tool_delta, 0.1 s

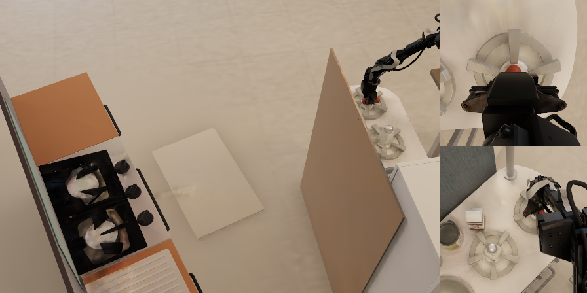R 513 1434 1252, 0 100 0, -8 0 100, 21. Camera 1466, 0 81 59, 100 0 0

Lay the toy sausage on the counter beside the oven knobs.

R499496481500500499496
